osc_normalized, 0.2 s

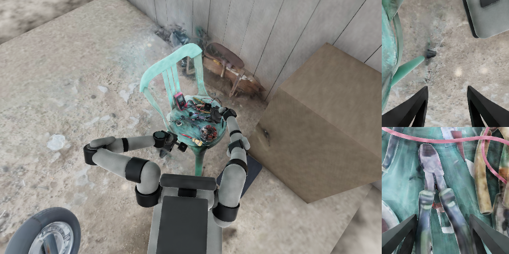R 598 -99 27, 12 49 -86, 97 -24 0, 57. L 316 135 133, 0 -1 -100, -93 36 0, 43. Camera -173 -9 1319, 47 2 -88, 9 -100 2

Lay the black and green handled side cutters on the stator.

[-0.014, -0.120, 0.122, 0.001, 0.003, 0.005, 0.64, 0.000, 0.000, 0.000, 0.000, 0.000, 0.000, 0.03]
